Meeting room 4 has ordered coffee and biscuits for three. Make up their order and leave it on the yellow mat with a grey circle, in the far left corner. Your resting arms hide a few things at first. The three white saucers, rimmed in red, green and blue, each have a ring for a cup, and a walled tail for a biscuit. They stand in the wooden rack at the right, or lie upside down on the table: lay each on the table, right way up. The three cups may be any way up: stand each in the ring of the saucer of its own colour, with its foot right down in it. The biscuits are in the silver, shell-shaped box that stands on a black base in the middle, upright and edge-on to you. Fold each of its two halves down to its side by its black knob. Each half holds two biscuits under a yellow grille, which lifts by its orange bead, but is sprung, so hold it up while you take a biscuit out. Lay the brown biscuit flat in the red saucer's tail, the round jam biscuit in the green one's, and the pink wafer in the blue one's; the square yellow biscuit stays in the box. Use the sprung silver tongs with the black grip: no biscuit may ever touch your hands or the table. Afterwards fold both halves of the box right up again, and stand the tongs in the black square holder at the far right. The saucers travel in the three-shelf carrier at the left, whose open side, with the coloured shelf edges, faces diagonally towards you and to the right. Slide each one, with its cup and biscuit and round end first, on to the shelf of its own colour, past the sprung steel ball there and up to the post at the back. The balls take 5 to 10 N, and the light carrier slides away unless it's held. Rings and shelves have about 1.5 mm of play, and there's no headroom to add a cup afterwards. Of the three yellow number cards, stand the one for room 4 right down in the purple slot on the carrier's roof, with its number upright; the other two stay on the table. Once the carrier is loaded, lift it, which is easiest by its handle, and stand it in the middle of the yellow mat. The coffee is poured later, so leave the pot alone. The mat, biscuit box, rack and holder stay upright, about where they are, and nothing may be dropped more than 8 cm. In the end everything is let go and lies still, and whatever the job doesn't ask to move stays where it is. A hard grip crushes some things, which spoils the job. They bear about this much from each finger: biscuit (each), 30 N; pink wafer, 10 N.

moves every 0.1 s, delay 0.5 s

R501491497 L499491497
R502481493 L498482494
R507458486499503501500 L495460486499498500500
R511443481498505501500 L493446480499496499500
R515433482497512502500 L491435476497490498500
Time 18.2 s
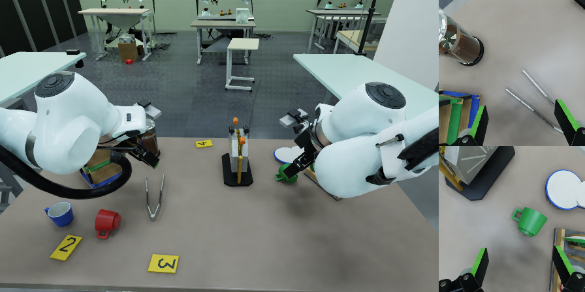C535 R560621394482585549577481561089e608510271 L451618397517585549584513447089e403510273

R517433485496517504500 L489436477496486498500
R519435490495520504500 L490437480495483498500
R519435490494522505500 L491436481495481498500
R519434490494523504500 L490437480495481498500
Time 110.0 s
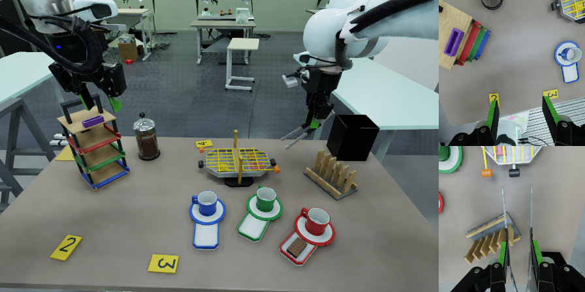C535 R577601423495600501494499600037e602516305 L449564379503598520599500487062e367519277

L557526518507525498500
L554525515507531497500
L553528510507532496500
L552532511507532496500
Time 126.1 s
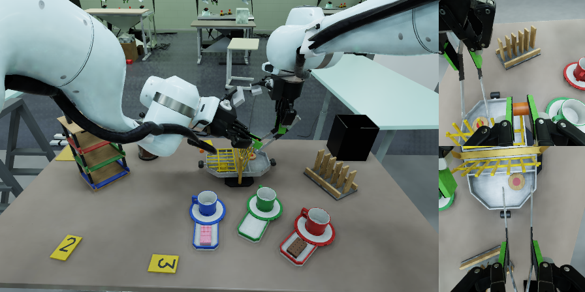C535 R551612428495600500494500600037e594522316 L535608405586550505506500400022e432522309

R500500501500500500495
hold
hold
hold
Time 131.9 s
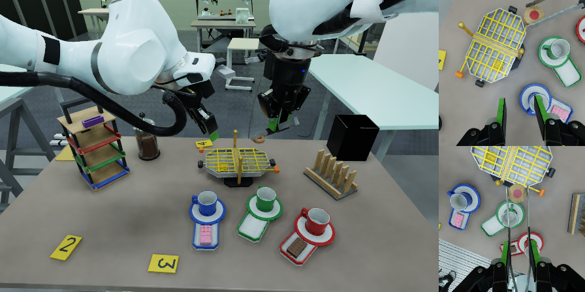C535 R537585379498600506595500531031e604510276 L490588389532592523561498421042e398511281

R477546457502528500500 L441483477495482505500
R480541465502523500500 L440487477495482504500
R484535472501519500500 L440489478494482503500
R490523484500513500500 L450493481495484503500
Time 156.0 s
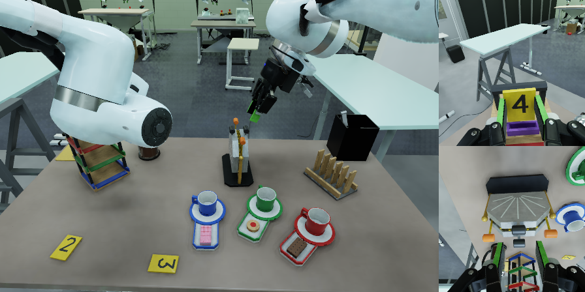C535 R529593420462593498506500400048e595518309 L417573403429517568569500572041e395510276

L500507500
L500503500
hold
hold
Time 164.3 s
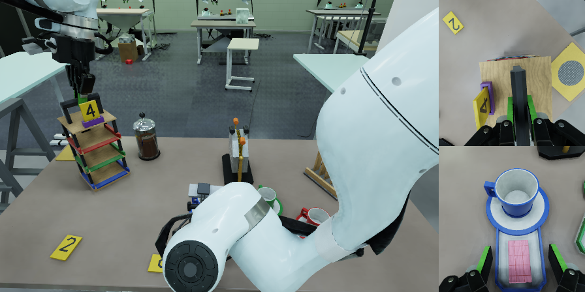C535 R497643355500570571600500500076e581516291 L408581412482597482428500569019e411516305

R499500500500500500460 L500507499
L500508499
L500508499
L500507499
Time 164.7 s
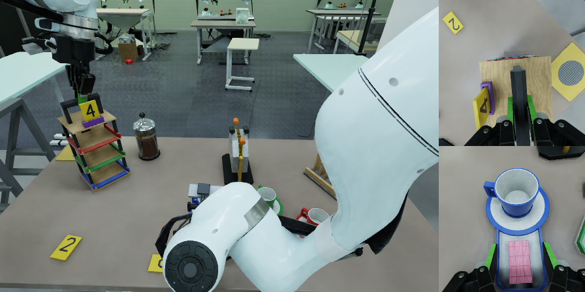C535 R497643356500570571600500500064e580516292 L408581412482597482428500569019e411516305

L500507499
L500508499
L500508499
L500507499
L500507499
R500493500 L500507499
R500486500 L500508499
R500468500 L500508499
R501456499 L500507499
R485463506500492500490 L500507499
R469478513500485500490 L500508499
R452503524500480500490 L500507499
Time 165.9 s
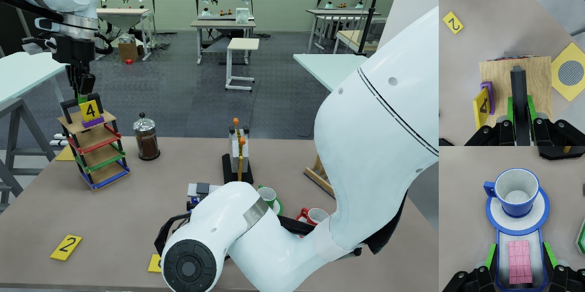C535 R496640356500571571600500500064e583515289 L408581412482597482428500569019e411516305

R445512528500477500490 L500507499
R441516526500475500490 L500508499
R443513527500476500490 L500508499
R444511526501477501490 L500507499
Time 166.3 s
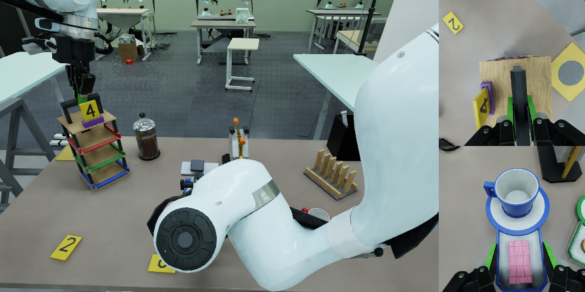C535 R490627357492570571599500511064e585514287 L408581412482597482428500569019e411516305

R444512524501477501490 L500507499
R454511521500480501490 L500507499
R462507518500484501490 L500508499
R475503510500489500490 L500508499
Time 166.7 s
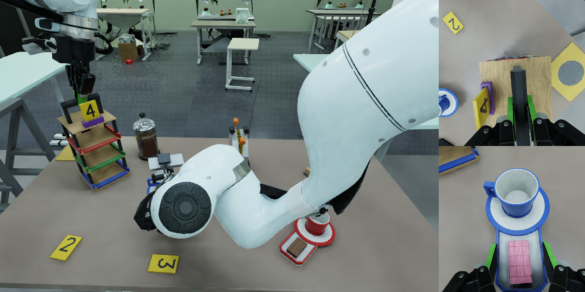C535 R467633368469571564590499544064e576522301 L408581412482597482428500569019e411516305

R484501506500494500490 L500507499
R494499502 L500507499
R498497501 L500507499
R500498499 L500508499
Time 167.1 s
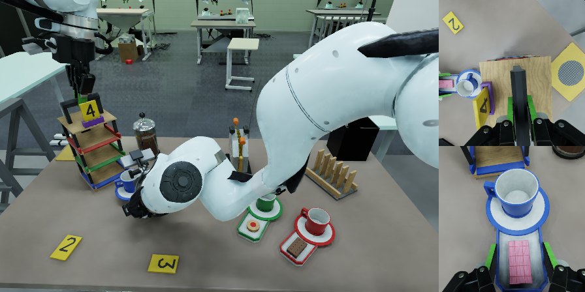C535 R448638377452570553573499568064e567532314 L408581412482597482428500569019e411516305

L500507499
L500507499
L500507499
L500508499
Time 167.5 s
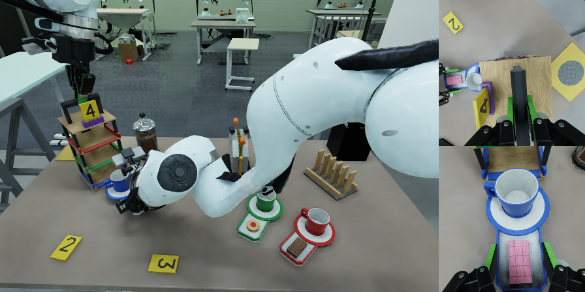C535 R444639378450570550570499572064e565536317 L408581412482597482428500569019e411516305

L500508499
L500507499
L500507499
L500508499
L500508499
L500507499
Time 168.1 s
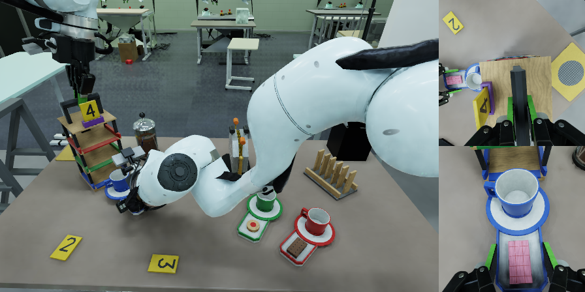C535 R444638378449570550570499572064e565537318 L408581412482597482428500569019e411516305

R494500505 L500507499
R488500510500500501490 L500507499
R479502517 L500507499
R476504520 L500508499
R474503522 L500507499
R475501523 L500507499
R478502521 L500507499
R480502518 L500507499
R483502515 L500507499
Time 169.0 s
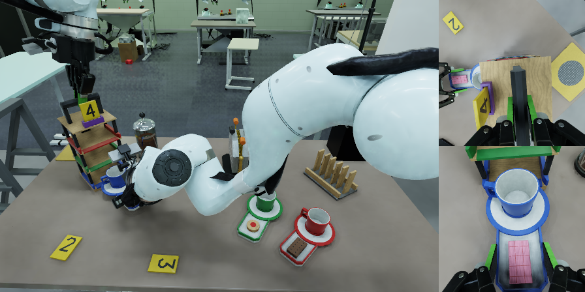C535 R438639384449570550570500572064e563542321 L408581412482597482428500569019e411516305

R484501515 L500507499
R485501514 L501508499
R484501515 L501507498
R487500513 L502507498
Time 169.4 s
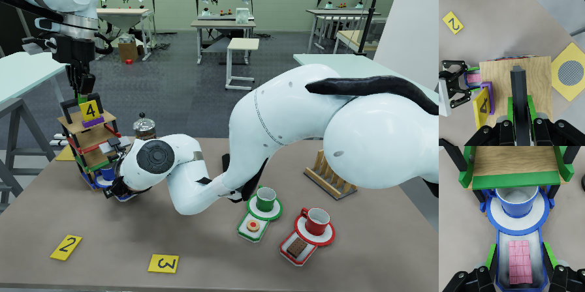C535 R429639392449570550570500572064e559551325 L408581412482597482428500569019e411516305

R489500511 L502507498
R494500506 L502507498
R497501503 L502507498
R500502500 L502507498
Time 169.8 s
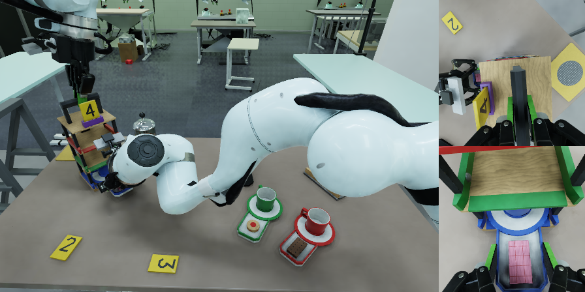C535 R423639398449570550570500572064e556558328 L407581412482597482428499569019e411516305

L502507498
L502507498
L502507498
L502507498
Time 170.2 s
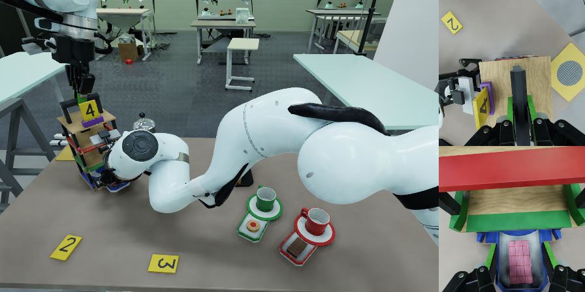C535 R421639400449570550570500572064e555562329 L407581412482597482428499569019e411516305

L502507498
L502507498
L502507498
L502507498
L502507498
L502507498
R500500500500500500514 L502507498
R500500500500500500514 L502507498
R500500500500500500514 L502507498
R500500500500500500507 L502507498
R505497493 L502507498
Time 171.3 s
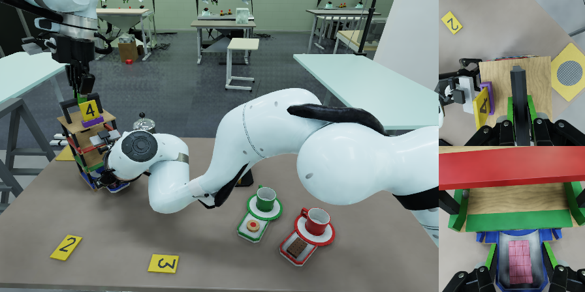C535 R420639400449570550570500572064e554562329 L407581412482597482428499569019e411516305

R511493488 L502507498
R526485479500502500500 L502507498
R536482473500504500500 L502507498
R554487471500512500500 L502507498
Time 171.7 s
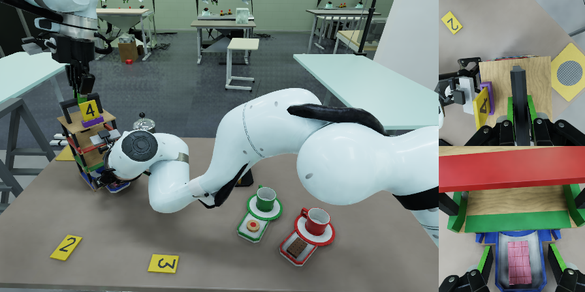C535 R421639400449570550570500572078e555560328 L407581412482597482428499569019e411516305

R564494472500521500500 L502507498
R569498473501525500500 L502507498
R568498473501525500500 L502507498
R569499475500526500500 L502507498
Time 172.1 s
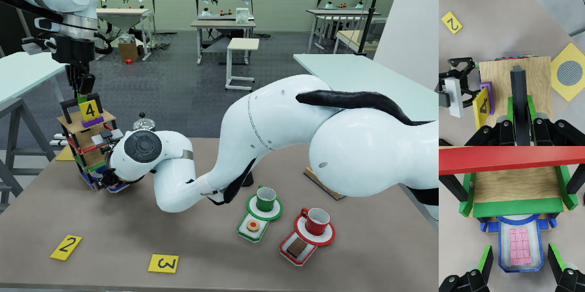C535 R428634393450570551572500570078e559549323 L407581412482597482428499569019e411516305

R569499476500526500500 L502507498
R568498474500525500500 L502507498
R568498474500525500500 L502507498
R568498475500525500500 L502507498
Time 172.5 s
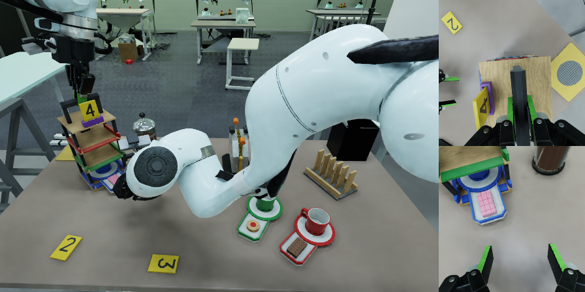C535 R455632383469569565591500542078e567530309 L407581412482597482428499569019e411516305

R567497474500525500500 L502507498
R566498473500525500500 L502507498
R567498474499525500500 L502507498
R557498479500522500500 L502507498
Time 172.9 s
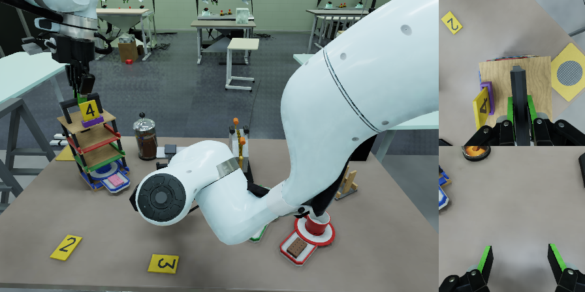C535 R483632373496570572600501505078e577519296 L407581412482597482428499569019e411516305

R548498482500518500500 L502507498
R531499487500511500500 L502507498
R520500491500507500500 L502507498
R509499497501503500500 L502507498
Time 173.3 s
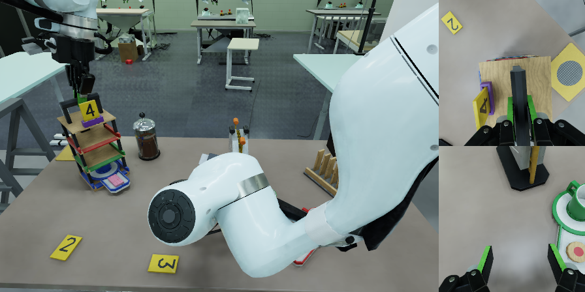C535 R511631363522570568595501468078e586514287 L407581412482597482428499569019e411516305

R504500499 L502507498
L502507498
L502507498
L502507498
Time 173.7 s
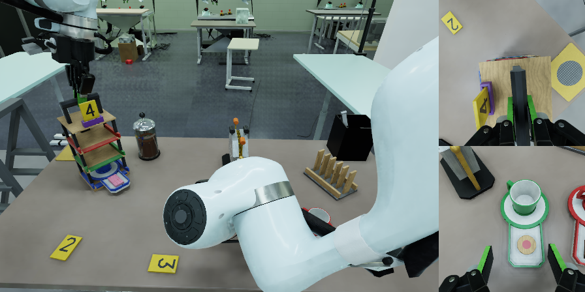C535 R525630357534570562587501450078e591512282 L407581412482597482428499569019e411516305

L502507498
L502507498
L502507498
L502507498
L502507498
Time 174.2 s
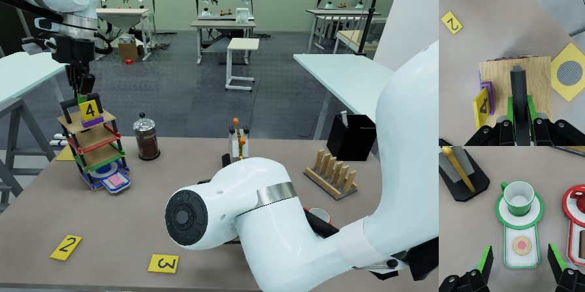C535 R526630357535570562586501450078e591511281 L407581412482597482428499569019e411516305

L502507498
L502507498
L502507498
R502508503 L502507498
R504516506499500500500 L502507498
R505527510 L502507498
R506531513 L502507498
R504525511 L502507498
R503517508 L502507498
R500505504500500500460 L502507498
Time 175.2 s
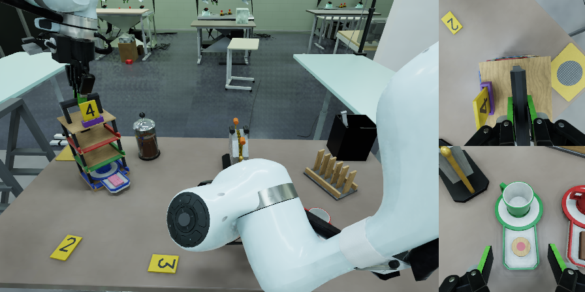C535 R527633358535570562586501450078e590512283 L407581412482597482428499569019e411516305

R499502501500500500460 L502507498
R499501500499500500460 L502507498
R499501500499500500460 L502507498
R499501500499500500460 L502507498
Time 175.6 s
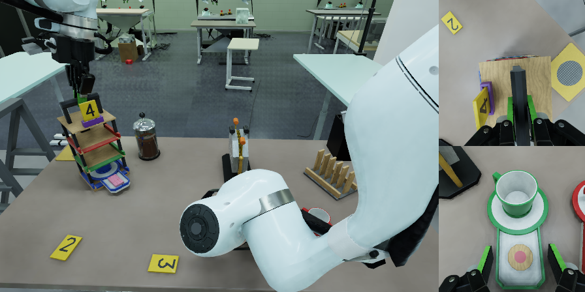C535 R530643362535570562586501450076e586514288 L407581412482597482428499569019e411516305

R499501500500500500460 L502507498
L502507498
L502507498
L502507498
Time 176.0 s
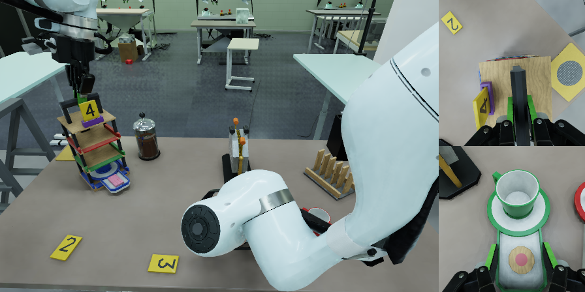C535 R530643362535570562586501450064e586514289 L407581412482597482428499569019e411516305

L502507498
L502507498
L502507498
L502507498
L502507498
L502507498
R500493500 L502507498
R500485500 L502507498
R500465500 L502507498
R500449500 L502507498
R490442500500495499490 L502507498
R480445502500491499490 L502507498
R467448506500485500490 L502507498
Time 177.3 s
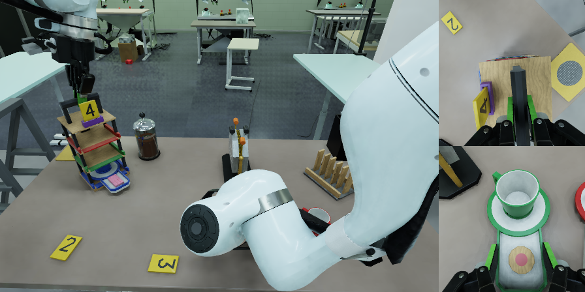C535 R529640363535571562586501450064e589513286 L407581412482597482428499569019e411516305

R460449508500482499490 L502507498
R452456509500478500490 L502507498
R449462511501477499490 L502507498
R443473513501474500490 L502507498
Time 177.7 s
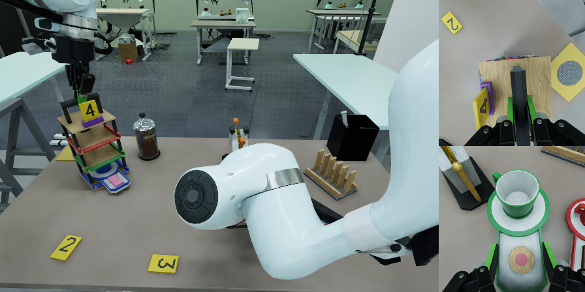C535 R524621363530570564590501456064e595511280 L407581412482597482428499569019e411516305

R439480515501473499490 L502507498
R436491515500471500490 L502507498
R436497516501472500490 L502507498
R439508514501472500490 L502507498
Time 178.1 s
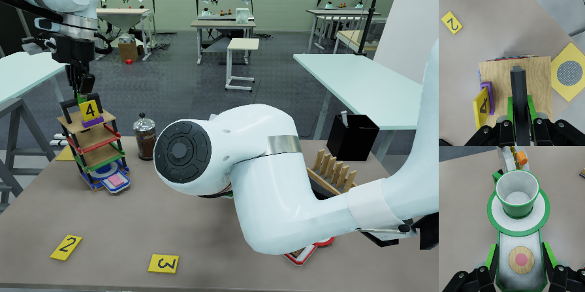C535 R501602367506570571600500492064e596511279 L407581412482597482428499569019e411516305

R440516514501473500490 L502507498
R445526513501476501490 L502507498
R449532514501478501490 L502507498
R459530510501482500490 L502507498
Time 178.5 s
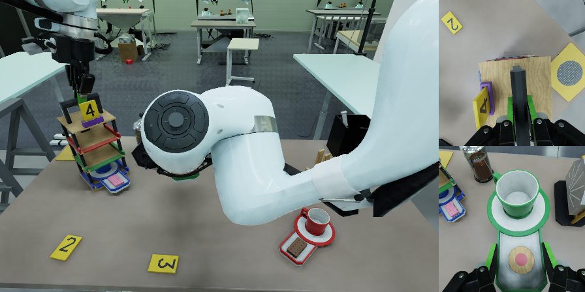C535 R474601372477570567594499533064e588514288 L407581412482597482428499569019e411516305

R466523509501486501490 L502507498
R479509506502491501490 L502507498
R486504504501494501490 L502507498
R495497503 L502507498
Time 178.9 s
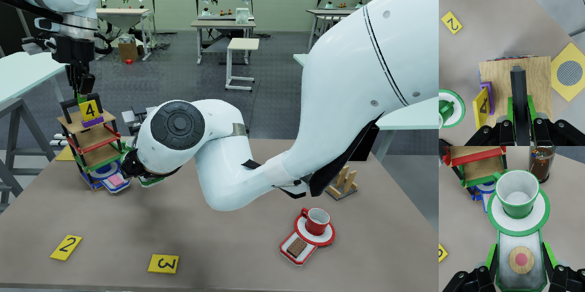C535 R452615376455571555577499563064e576522301 L407581412482597482428499569019e411516305

R498494502 L502507498
R500493501 L502507498
R500493501 L502507498
R500493501 L502507498
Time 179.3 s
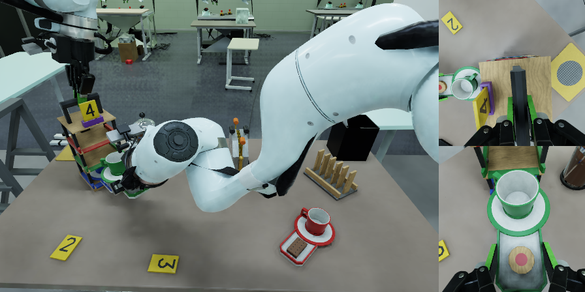C535 R444622378449570550569499572064e569528309 L407581412482597482428499569019e411516305

R500493501 L502507498
R501495501 L502507498
L502507498
L502507498
L502507498
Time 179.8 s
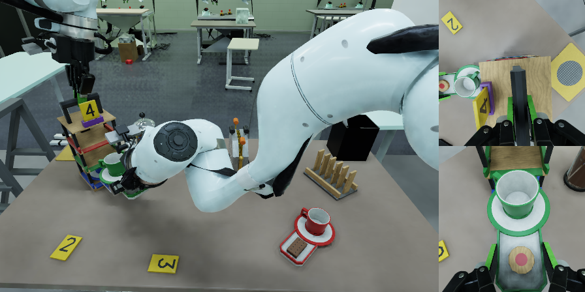C535 R443622378448570549569500573064e568529309 L407581412482597482428499569019e411516305

L502507498
L502507498
L502507498
R493500505 L502507498
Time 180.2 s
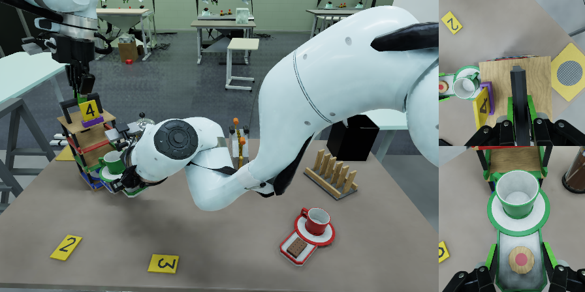C535 R444621378448570550569499573064e569529309 L407581412482597482428499569019e411516305

R487500509 L502507498
R479501516 L502507498
R476503520 L502507498
R474502524 L502507498
R474502523 L502507498
R476501520 L502507498
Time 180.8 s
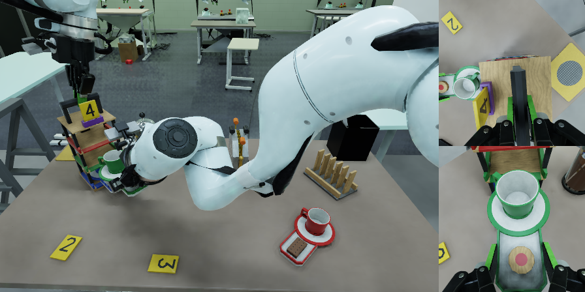C535 R442621380448570550569499573064e567530311 L407581412482597482428499569019e411516305

R479501518 L502507498
R482500516 L502507498
R484501515 L502507498
R485501514 L502507498
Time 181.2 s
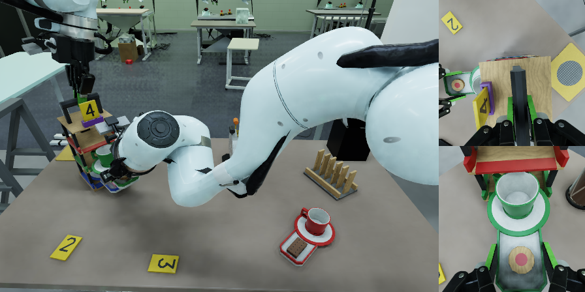C535 R431622390448570550569499573064e562539317 L407581412482597482428499569019e411516305

R484500514 L502507497
R486500513 L502507497
R488500511 L502507497
R493500506 L502507497
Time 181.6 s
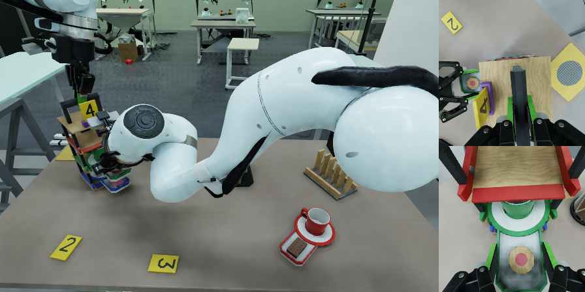C535 R426622395448570549569499573064e558546321 L407581412482597482428499569019e411516305

R497501502 L502507497
L503507497
L503507497
L503507497
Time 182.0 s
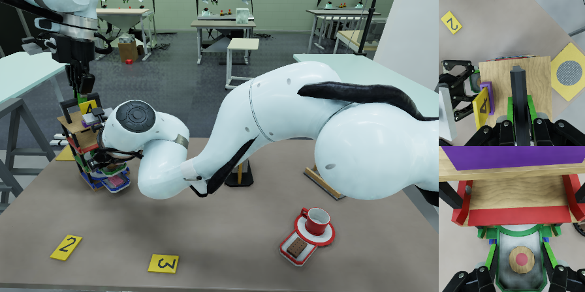C535 R421622400448570549569499573064e556551323 L407581413482597482428499569019e411516305

L503507497
L503507497
L503507497
L503507497
L503507497
L503507497
L503507497
L503507497
R498500501500500501514 L503507497
R498499501500500501514 L503507497
R499499501500500501514 L503507497
R500501500500500500507 L503507497
R507498493 L503507497
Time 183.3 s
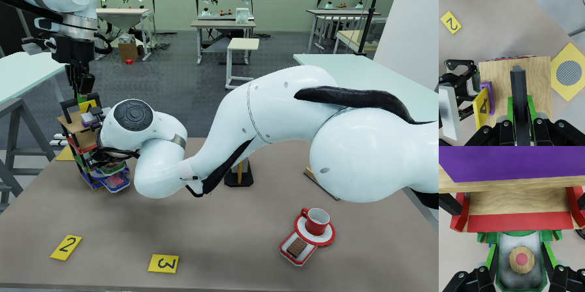C535 R420622400448570549569499573064e555553324 L407581413482597483428499569019e411516305

R512492488 L503507497
R527486479500502500500 L503507497
R537484472500504500500 L503507497
R554494469500512500500 L503507497
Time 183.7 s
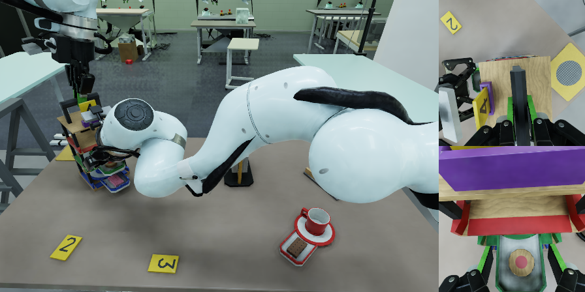C535 R420622400448569549569500573078e556551323 L407581413482597483428499569019e411516305

R564503470500520500500 L503507497
R568509470500524500500 L503507497
R567507471500525500500 L503507497
R567507473500524500500 L503507497
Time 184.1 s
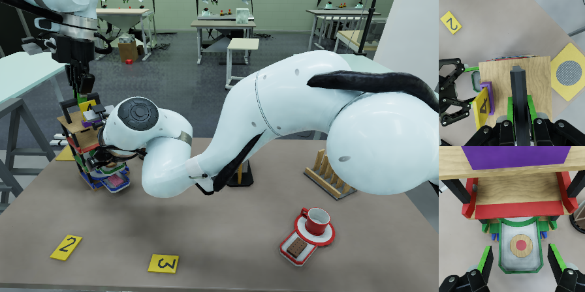C535 R431616392450569552572500569078e561539315 L407581413482597483428499569019e411516305

R567508473500524500500 L503507497
R568509473500524500500 L503507497
R568508473500524499500 L503507497
R567508472500524499500 L503507497
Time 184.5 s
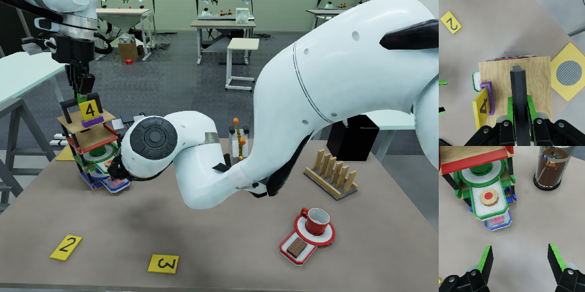C535 R458619380470569566591500541078e571524300 L407581413482597483428499569019e411516305

R567507471500524500500 L503507497
R566508471500524500500 L503507497
R567508471499524500500 L503507497
R566508472499524500500 L503507497
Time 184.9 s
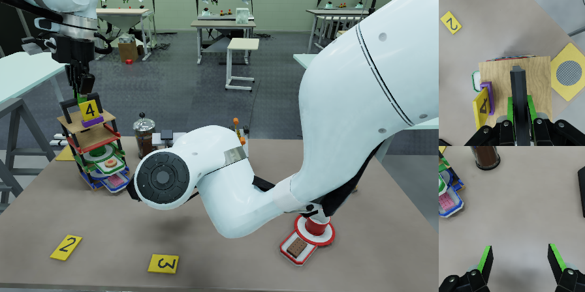C535 R485623370495569572600501506078e582516289 L407581413482597483428499569019e411516305

R566507471499524500500 L503507497
R567507471500524500500 L503507497
R566507471500524500500 L503507497
R557507475500520500500 L503507497
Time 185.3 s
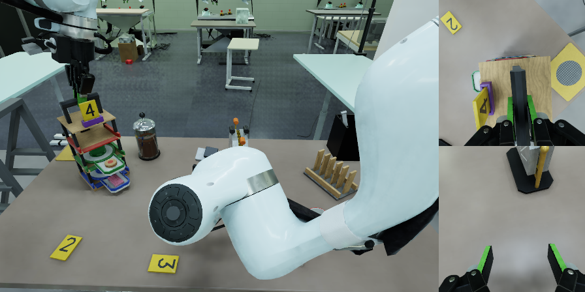C535 R509625360517569570597501475078e590512282 L407581413482597483428499569019e411516305

R548506479499517500500 L503507497
R531504487499511500500 L503507497
R520502491500507500500 L503507497
R509501496 L503507497
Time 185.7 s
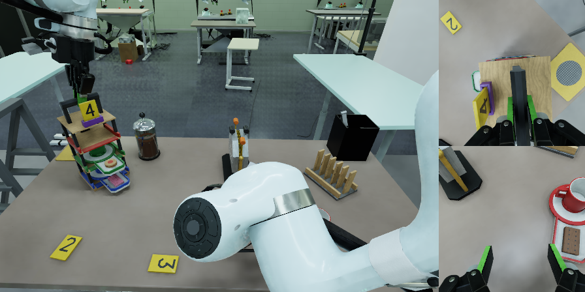C535 R539629347542570558580501440078e600510276 L407581413482597483428499569019e411516305

R505500497 L503507497
L503507497
L503507497
R502500499 L503507497
